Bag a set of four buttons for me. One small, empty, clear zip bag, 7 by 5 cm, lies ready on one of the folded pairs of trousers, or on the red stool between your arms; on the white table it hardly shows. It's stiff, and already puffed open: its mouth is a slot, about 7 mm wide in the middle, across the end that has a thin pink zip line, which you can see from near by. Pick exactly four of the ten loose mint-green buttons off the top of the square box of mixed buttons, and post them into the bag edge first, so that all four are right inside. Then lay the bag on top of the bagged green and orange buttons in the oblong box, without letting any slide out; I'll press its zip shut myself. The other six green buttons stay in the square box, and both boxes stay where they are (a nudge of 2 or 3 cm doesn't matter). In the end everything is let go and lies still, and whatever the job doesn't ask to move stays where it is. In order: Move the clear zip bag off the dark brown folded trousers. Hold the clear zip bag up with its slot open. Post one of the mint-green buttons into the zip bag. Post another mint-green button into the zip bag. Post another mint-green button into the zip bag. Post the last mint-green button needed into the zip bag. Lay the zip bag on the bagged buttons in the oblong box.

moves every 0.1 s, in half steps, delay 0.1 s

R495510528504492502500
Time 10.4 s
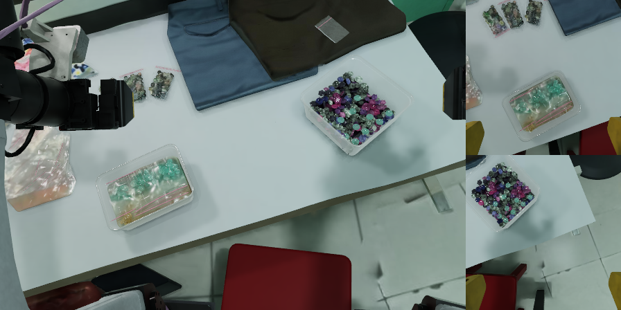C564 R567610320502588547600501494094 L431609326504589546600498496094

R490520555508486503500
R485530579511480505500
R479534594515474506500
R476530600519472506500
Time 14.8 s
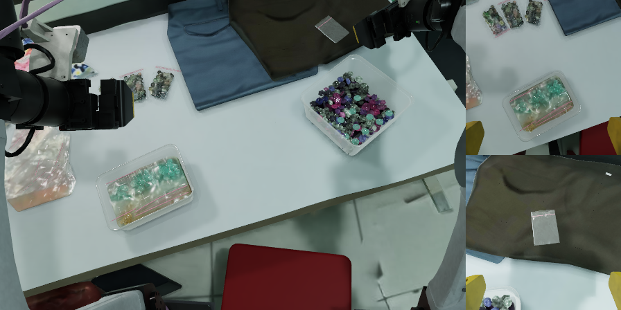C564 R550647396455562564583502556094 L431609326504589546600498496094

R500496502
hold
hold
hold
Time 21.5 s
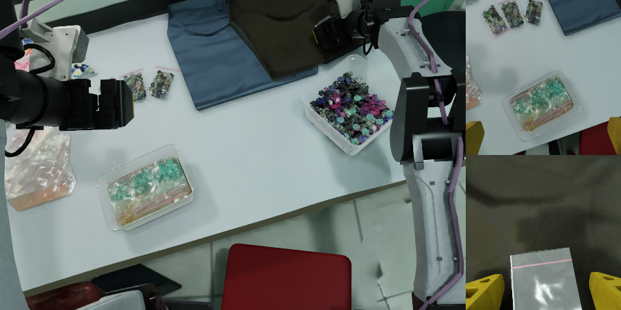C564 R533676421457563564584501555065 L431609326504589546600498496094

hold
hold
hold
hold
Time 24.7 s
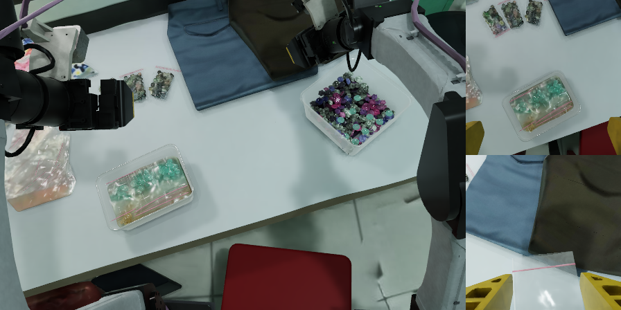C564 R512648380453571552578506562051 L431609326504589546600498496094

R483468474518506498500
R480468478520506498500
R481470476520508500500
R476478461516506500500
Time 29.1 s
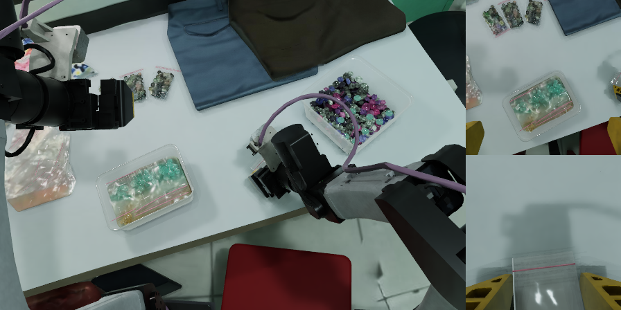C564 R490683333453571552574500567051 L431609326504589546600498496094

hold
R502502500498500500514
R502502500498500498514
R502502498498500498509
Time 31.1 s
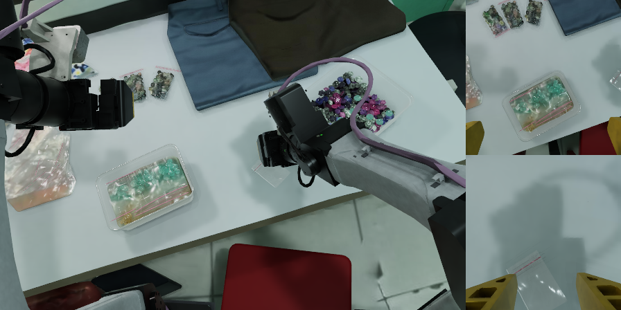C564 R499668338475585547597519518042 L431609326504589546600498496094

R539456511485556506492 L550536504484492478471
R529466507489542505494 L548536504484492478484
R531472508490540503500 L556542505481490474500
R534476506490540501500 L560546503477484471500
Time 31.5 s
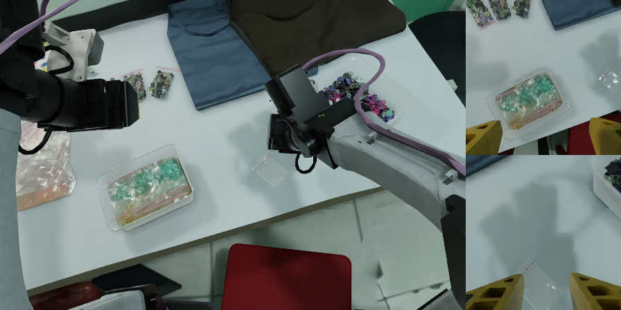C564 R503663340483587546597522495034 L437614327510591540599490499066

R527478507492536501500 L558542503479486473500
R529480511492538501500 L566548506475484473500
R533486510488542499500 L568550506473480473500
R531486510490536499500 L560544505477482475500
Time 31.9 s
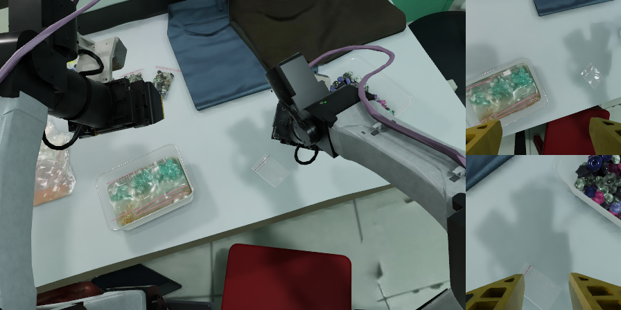C564 R507660342490589544594523476034 L446621327519594530597478507066

R533484510490540499500 L562548503473480477500
R535484508490542499500 L564550503469478476500
R531486508492538497500 L558544503472482481500
R533486508492540497500 L562550501468480480500
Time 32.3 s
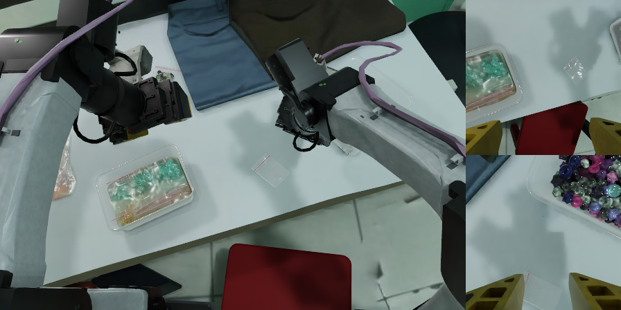C564 R510658344497591542588522458034 L456628328527595519594470518066

R538486506492542497500 L564550499466476482500
R534486506494536497500 L557542499470480484500
R536486506495540495500 L559550499465476486500
R536486506495544495500 L561554497463474488500
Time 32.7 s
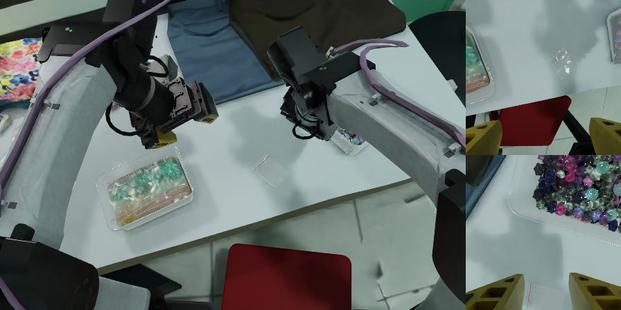C564 R514656345503592539579521443034 L464635330532594508590467530066

R530486505496538496500 L551544496467478490500
R534488504497542494500 L555550494463476492500
R538486502495546493500 L557552495461474493500
R532488504497538494500 L547542493466478496500
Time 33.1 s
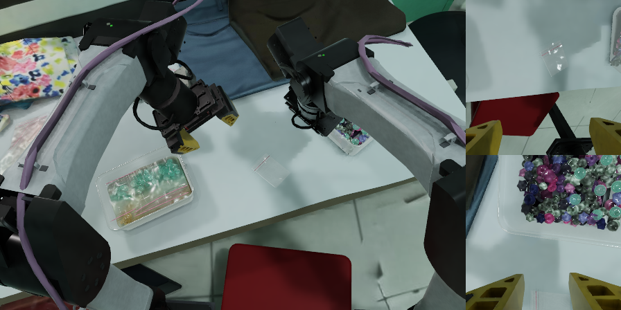C564 R517655347511593536567520428034 L472643330535594496585470544066

R536488504497540494500 L553546494464480498500
R540488501497542492500 L555546498462478500500
R534488502497536492500 L549538498468482500500
R538486504497538492500 L553544496464478502500
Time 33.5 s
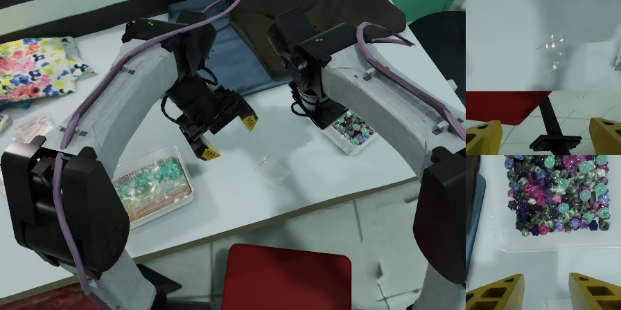C564 R520653349517593533552520417034 L480652331536592484581478555066

R540486503497542492500 L553546494461474504500
R534488500497534492500 L543532497468478502500
R534490498497530490500 L537534494467476504500
R535490496497530490500 L533532492469474506500
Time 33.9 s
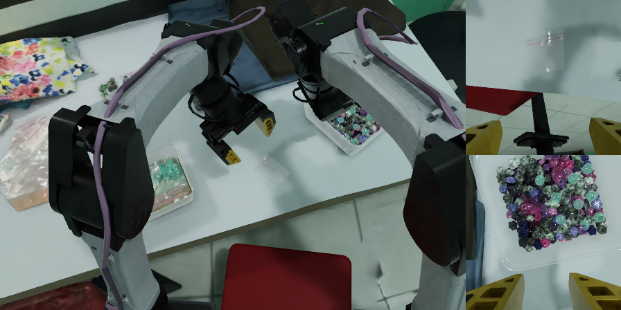C564 R523652351523593529538519409034 L487660331536589474575489565066

R546492505497522490500 L535534494473476505500
R555494508497516492500 L533538492475480505500
R555496508497508492500 L527534491479484504500
R538496504497504492500 L519528492486488502500
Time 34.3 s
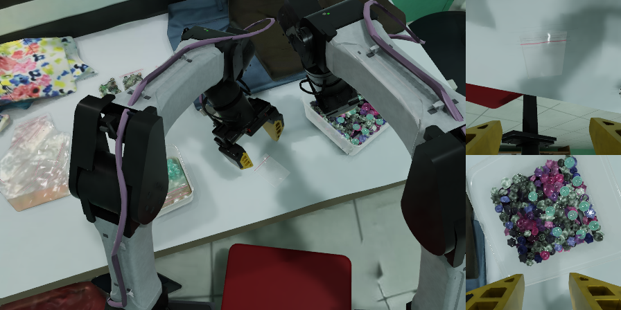C564 R529651353526593527528519406034 L491666332537588469569496572066

R518496500497498492500 L513524493488492501500
R508496497497496492500 L509524489490496501500
R508496497497496492500 L506528485488498503500
R506496497497496492500 L504530480487498505500
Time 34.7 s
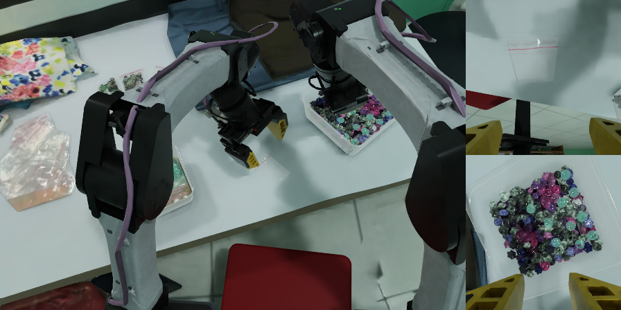C564 R531651353527593526527519405034 L493668334539588471567495574066

R506496497497496492500 L505530478485498504500
R506496497497496494500 L503530478485498504500
R506498497498498496500 L503526478486498502500
R504498496 L501520478488498503500
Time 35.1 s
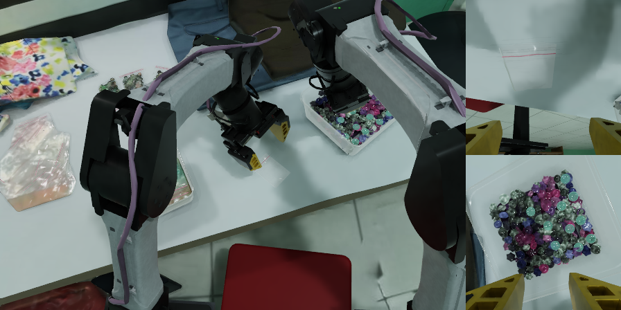C564 R532651353529592526528517406034 L494671334539588471567495574066

L499514478488498503500
L499512478488498503500
L499510478487500505500
L499508478485500504500
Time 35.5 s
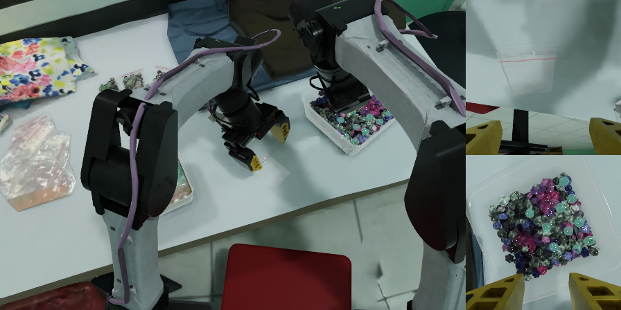C564 R532651353530592526529517406034 L494672334539587471567495574066

L499508478487500505500
L496504481490500503500
L497500490494500501500
L497498494
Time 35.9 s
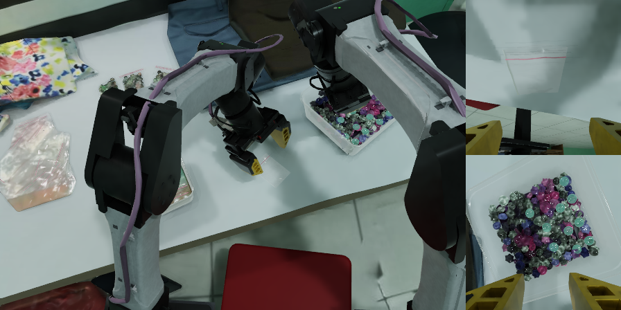C564 R532651353530592526529517406034 L494673331538587467567499575066

L498500496
L498500500
hold
hold
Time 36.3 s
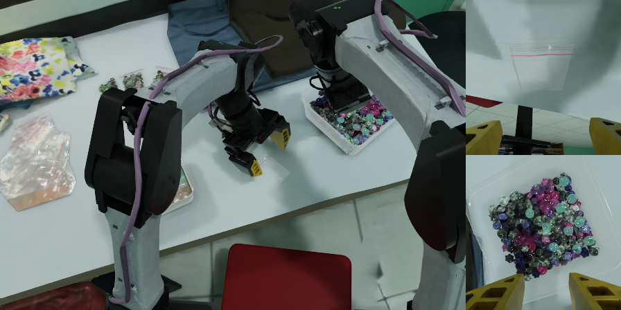C564 R532651353530592526529517406034 L494672331537586466567501575066

hold
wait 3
L502514498
L504530496502502502500
L507544493504504502500
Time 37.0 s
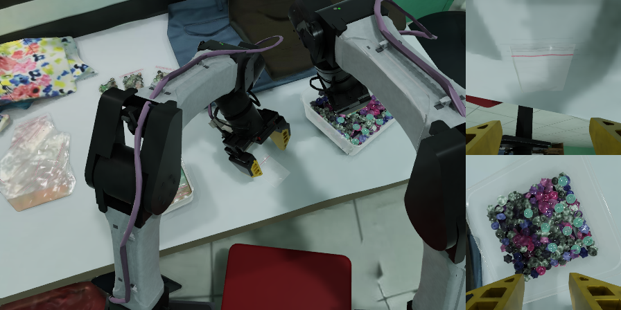C564 R532651353530592525529516406034 L494674330537586465567501575066

L509548495504504502500
L510540499506504503500
L507532505508504501500
L505528507508502501500
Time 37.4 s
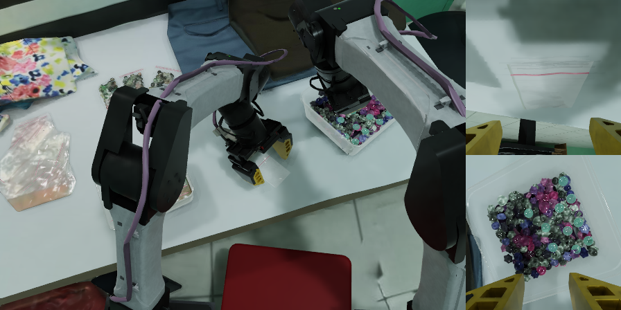C564 R532651353530592525529517406034 L495680329536586464568502573066

L502526504508502503500
L502526504506502503500
L502526504506502503500
L499526506506502503500
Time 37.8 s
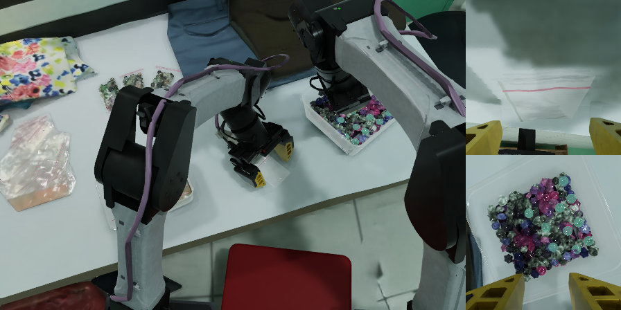C564 R532651353530592525529517406034 L495682328536586464569501573066

L500522504
L500518504
L500514504
L500510504
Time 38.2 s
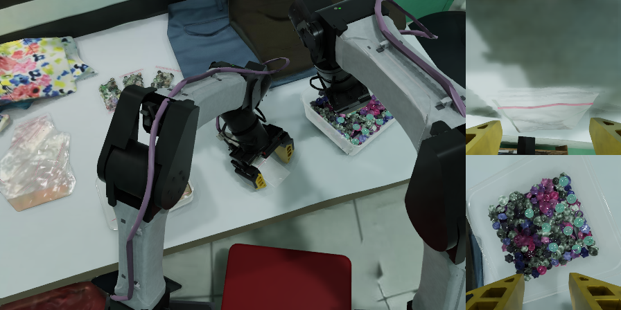C564 R532651353530592526529517406034 L495684329536586465569501573066

L498510504
L498508504
L498508504
L498508502
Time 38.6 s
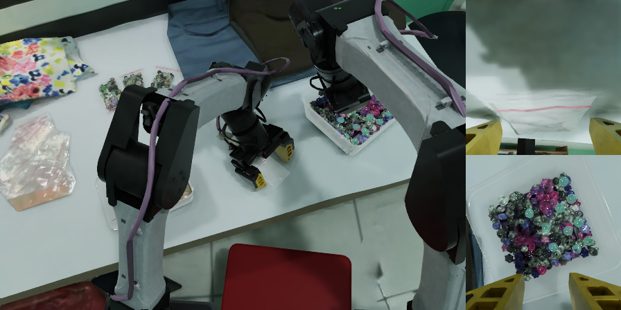C564 R532651353530592526529517406034 L495685329536587466569500573066

L498506500
L500504500
hold
L500502500500500502495
L500500500500500500495
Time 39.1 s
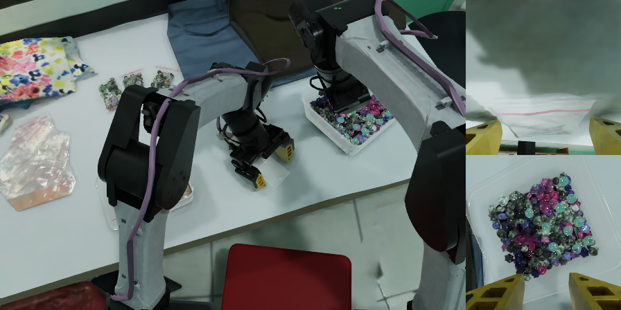C564 R532651353530592526529517406034 L495685329536587466569500572065

L500486500507504493492
L500470500514510486492
L500464502523518477492
L503460508532524467492
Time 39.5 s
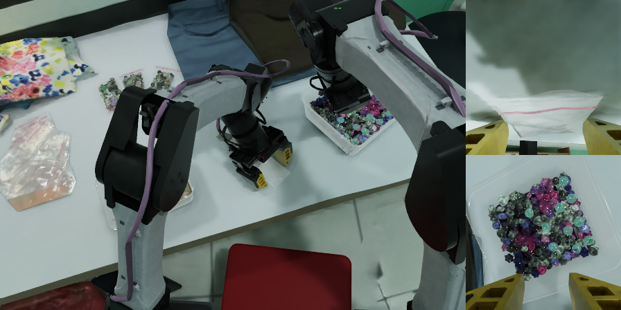C564 R532651353530592526529517406034 L495685327536587467571497570054

L506454515539528462492
L510450519543528457492
L513446526546530455492
L517442528548530453495
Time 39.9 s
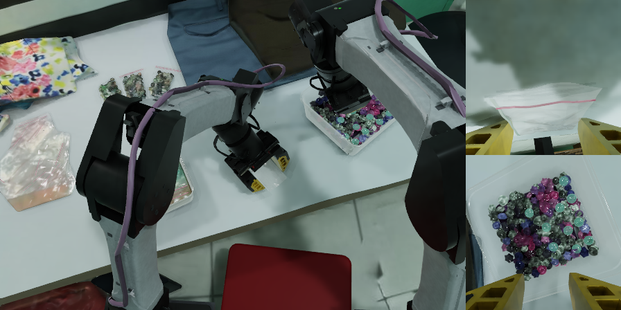C564 R532651353530592526529517406034 L494683326544586474578478558049

L517442528550530455495
L517442526552532456506
L517440526553532458500
L517438526555532458500
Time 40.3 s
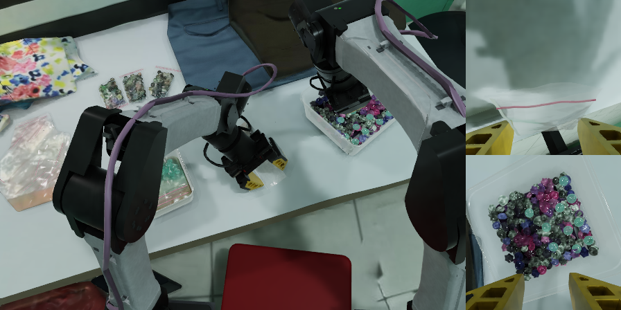C564 R532651353530592526529517406034 L494680326554582482580456541049

L517438526555532458500
L515438526557532458500
L515438528559532461500
L515436528561532461500
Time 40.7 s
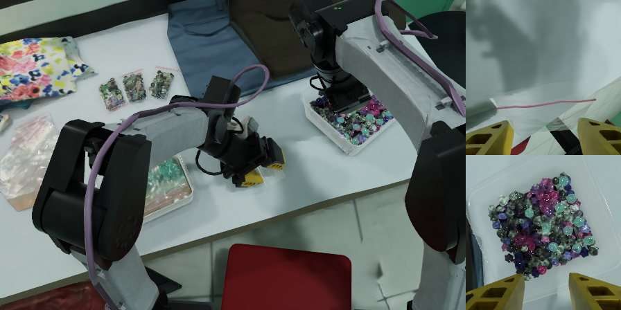C564 R532651353530592526529517406034 L494677326563577490577439520049

L515434528563532463500
L515434528565532463500
L515434528564530465500
L515432528566530465500
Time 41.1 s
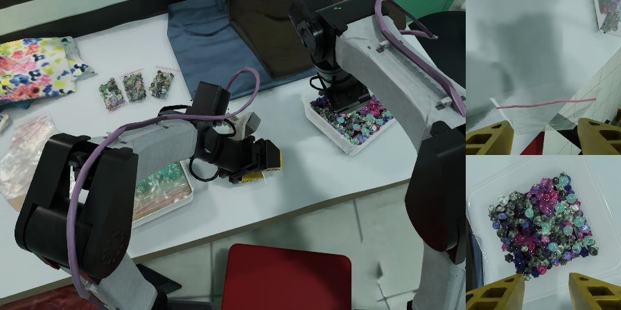C564 R532651353530592526529517406034 L494674326571571497571429496049

L513432528566530467500
L513430528568530468500
R513514506493512505495 L511430527570530468500
R529526509489524511495 L511430525572530470500
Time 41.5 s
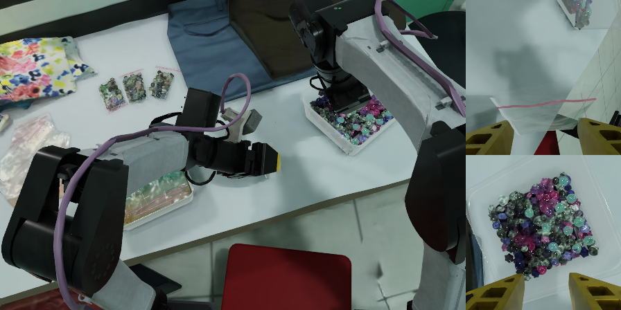C564 R532651353529592525528517406032 L494671326577563504562427471049

R539540513486536516493 L509428525572530470500
R547556516482542518495 L509426525574530472500
R541570511476542517500 L509426525576530473500
R533572508476542519500 L507426523575530475500
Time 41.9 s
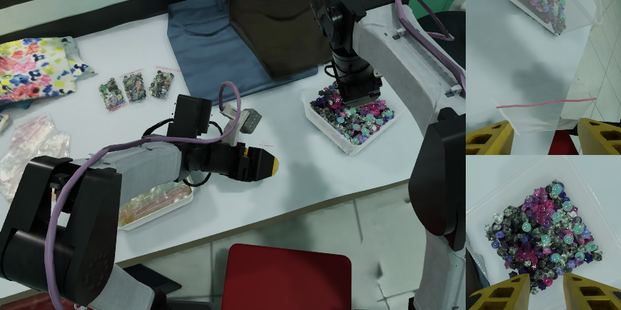C564 R539655356525595516509515401025 L493669327583555510551433447049

R526568505478540520500 L507426523575530475500
R524566501478540518500 L505426523577528477500
R518562500480536516500 L504426521577528477500
R512558497480532514500 L504426519577526479500
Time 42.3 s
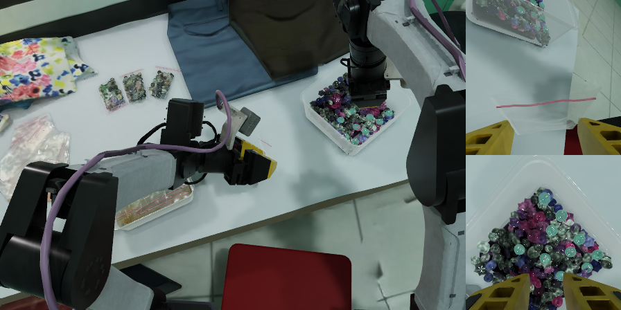C564 R544662358518598505488508401025 L493666328587547514541446426049

R505546495483522510500 L504430519565522481500
R503542494485514506500 L504432517558520483500
R501542494487508505500 L502436516554518482500
R503544494490506503500 L500438514552516484500
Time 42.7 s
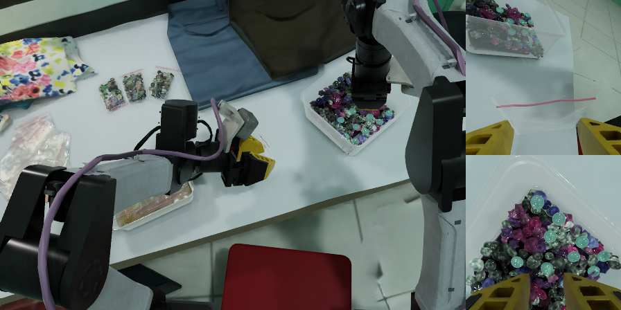C564 R544665358514599501480504402025 L493663329590541516533461414049

R505548495490506503500 L501442512550516486500
R507546493490506501500 L499442512556516486500
R507542493488506501500 L494442513562518485500
R505538493488504499500 L492448513564518485500
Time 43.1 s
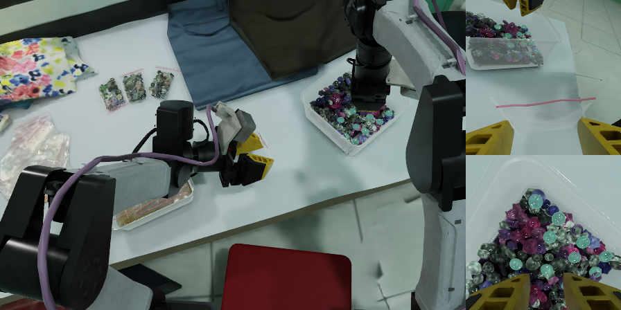C564 R545667358513599501479503402025 L492662329591536518529474408049

R505536495488504499500 L494450513562518485500
R505534495490504499500 L499456512550516488500
R505532495490502499500 L501462508535512490500
R505524495492502499500 L501464506527510491500
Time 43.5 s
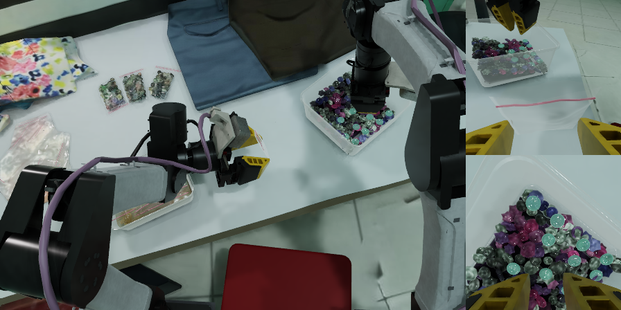C564 R545670358514599498478501402025 L491660330593531520524490404049

R502514496 L501464506521508492500
L502466504519508492500
L501468506517508492500
L499470506515506494500
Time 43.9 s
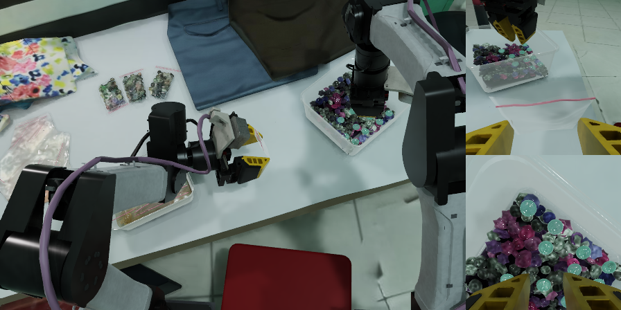C564 R545672357514599496477499403025 L491659331594528520522493403049

L501476506513504495500
L501480506508502497500
L501484506506500499500
L501486506
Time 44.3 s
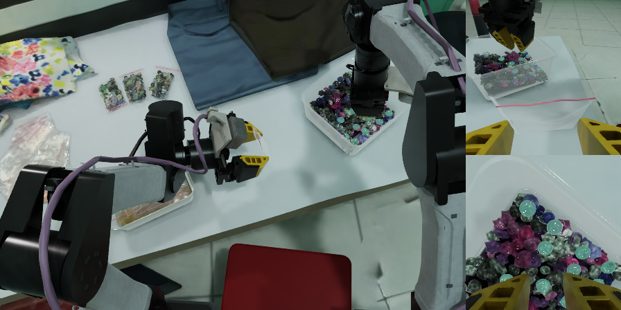C564 R545672357514599496477499403025 L491658330595526519520496402049

L501490506
L500494504
hold
hold
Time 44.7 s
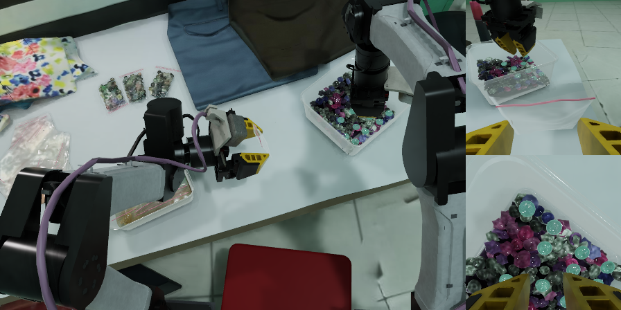C564 R545672357514599496477499403025 L491656331595525519520499402049

hold
hold
L500504500
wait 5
R504510500
R506522501
R508530501
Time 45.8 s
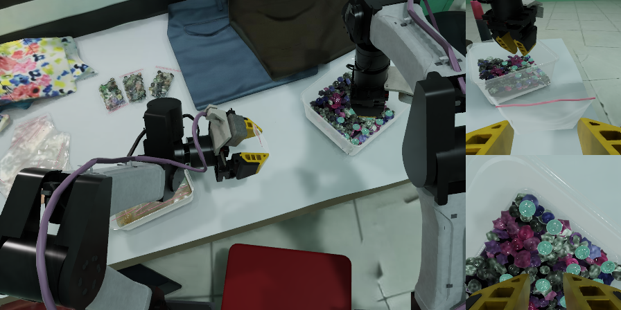C564 R545672357514599496477499403025 L491656331595526520521499402049

R510538499
R510536499
R510536501
R508534501
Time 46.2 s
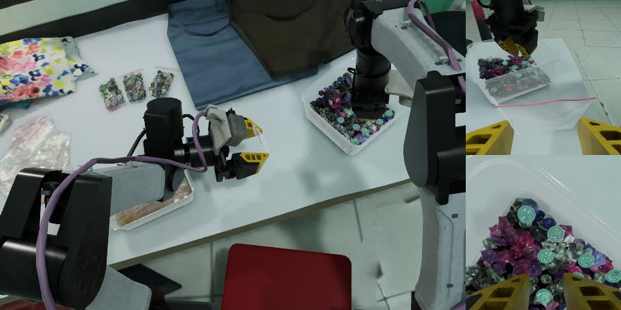C564 R546675357514599496476499403025 L491656331595526520521498402049

R506534499
R504532498
R504530498
R504526498
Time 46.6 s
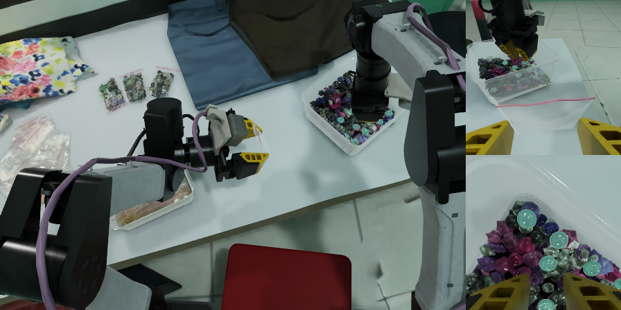C564 R546677358514599496476500403025 L491656331595526520521498402049

R504526496
R504522496
R505520495
R505518495
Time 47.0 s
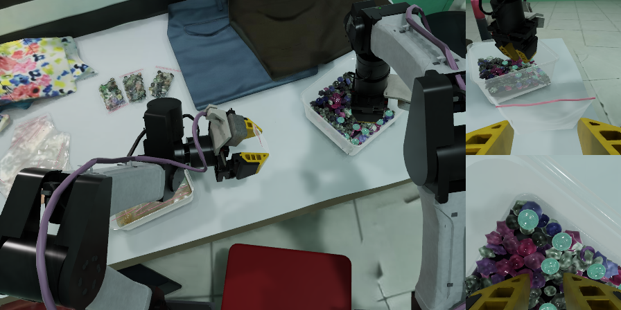C564 R546678358514599497476500403025 L491656331595526520521498402049

R505518495
R504514496
R502510500
R500508502
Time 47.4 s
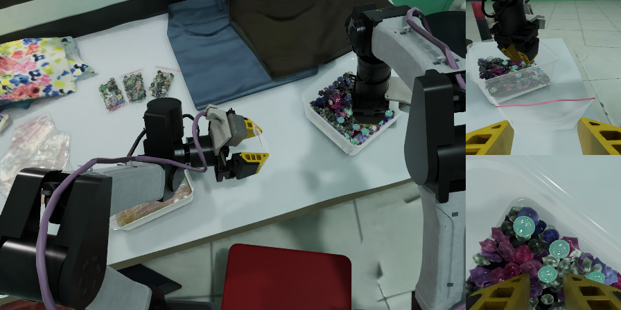C564 R547679357514599496477499403025 L491656331595526520521498402049

R498506502
R498506502
R498506502
R498506502
R498506502
R498504502
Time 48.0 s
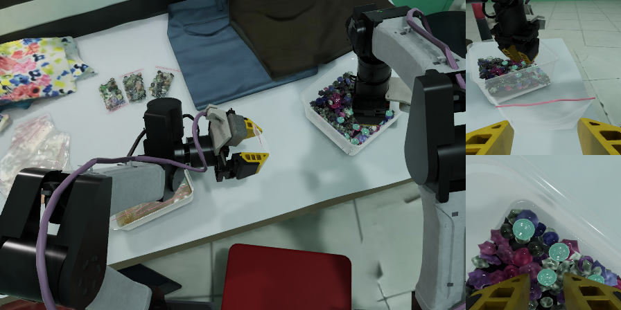C564 R548680357514599495477499403025 L491656331595526520521498402049

R498502504
R498502502
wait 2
R494500501
R488498501
R490500501
R492502501
R492502503
R492502503
R492500503500500502495
R492502501500500502495
R492500501500500502494
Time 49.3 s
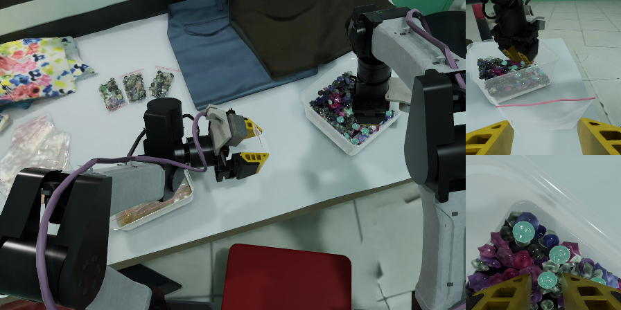C564 R548680357515599496477500403020 L491656331595526520521498402049

R492500499500500502494
R492500497498500502494
R492498497498500502494
R493500495498500502495
